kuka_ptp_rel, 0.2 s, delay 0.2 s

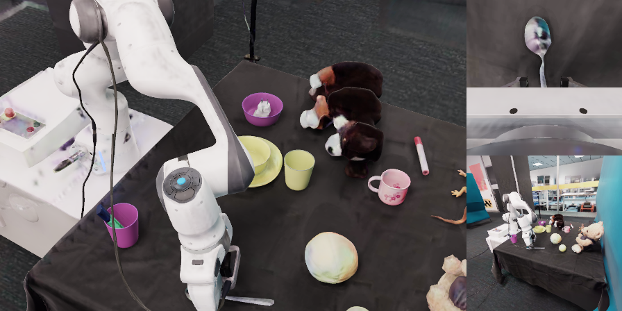R joints -23 25 -11 -104 24 135 -24, 577 -343 65, 20 8 -98, -36 93 0, 45. Camera 904 -864 982, -37 64 -68, 87 50 0

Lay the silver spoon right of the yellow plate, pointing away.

PTP_REL {A1 0.08, A2 -0.01, A3 -0.14, A4 0.07, A5 -0.22, A6 -0.16, A7 0.12}
GRIP(45.7)
